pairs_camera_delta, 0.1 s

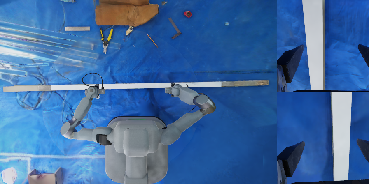R 311 -25 2253, -1 -5 100, -2 -100 -5, 82. L -369 -10 2249, -1 -4 100, 3 100 4, 83. Camera 2408, 1 5 -100

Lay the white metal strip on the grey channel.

R: position x=-1 y=+10 z=-10 rotation rx=-0.1 ry=-0.1 rz=-0.1 grip=+1 | L: position x=+1 y=+10 z=-9 rotation rx=+0.1 ry=+0.0 rz=+0.2 grip=+1
